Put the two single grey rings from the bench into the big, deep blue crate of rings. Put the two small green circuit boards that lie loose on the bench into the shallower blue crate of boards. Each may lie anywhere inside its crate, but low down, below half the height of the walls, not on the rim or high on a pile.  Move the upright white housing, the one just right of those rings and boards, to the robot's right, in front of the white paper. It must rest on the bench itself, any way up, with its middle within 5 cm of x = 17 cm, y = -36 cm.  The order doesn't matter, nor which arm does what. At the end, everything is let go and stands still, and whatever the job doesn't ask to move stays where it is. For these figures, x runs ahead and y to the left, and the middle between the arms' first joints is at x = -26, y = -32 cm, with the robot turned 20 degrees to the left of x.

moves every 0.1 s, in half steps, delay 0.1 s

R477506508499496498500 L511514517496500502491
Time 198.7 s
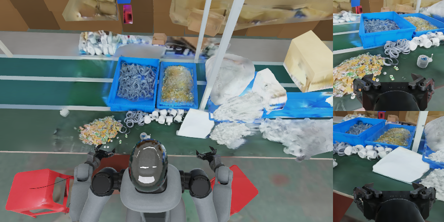C557 R567815374478557579596498528102e562777228 L399815378520555581597502474102e395770228

R453510513496490497500 L519528533492500502491
R433510519496486497500e550498519 L529534546492502502484e437526553
R431510523496484497500e559498526 L528540549490500503488e430522561
R426512518496482497495 L530544545488500502482
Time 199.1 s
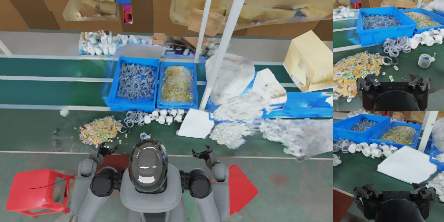C557 R559817377475560576594497534102e567778231 L402821385519560578597502475089e387774236

R430510521496484497495 L531540547489500501487
R430510521496486497495 L530540548490500503482e389476590
R429510524496484497500e561512552 L528544544488502504488e386466602
R428510522496484497500e609476565 L529546543488502504482
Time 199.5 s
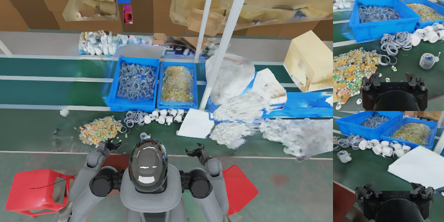C557 R545820381468563571590496543097e578780239 L409829394518566573597501475070e371775252

R429514519495484496500 L527544547488502504487
R430520514495482494500 L529544546488502504482e442488614
R431518516495482496500 L522542547489500506488e451488614
R433516519495484496495e589468623 L524544546489500506482
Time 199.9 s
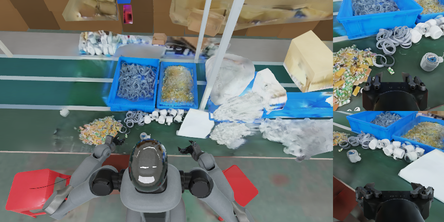C557 R533822384463565567586496551097e597775252 L414836403517571568597501475054e358773271

R433516519495484496495e578470633 L525544548488500504487
R435516518496482493495 L525544548488500504482e485498605
R436516520497484495500 L519542549489500506487e491494604
R435514523495484496500 L509526529493500504492
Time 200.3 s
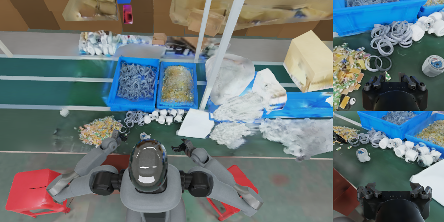C557 R517826388458569559579496561091e612770280 L421845413516577562597501475032e354774293

R435516523495484496500e519484632 L498512510
R439514525499484494500 L496504500e482470518
R438514524497486495500 Le478462523
R435514523495486496495e488488619 L494500501
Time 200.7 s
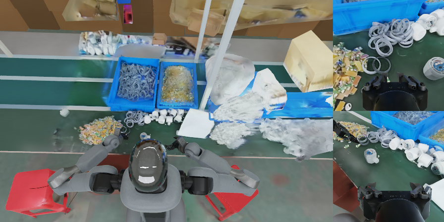C557 R504829392454572552572497569091e614769304 L422848416515578560597501475027e352772301

R437512526497484495495
R435512527498484496494 Le486472516
R434514525498486496500 Le483464523
R436516524497486495500e463482601 L493500499
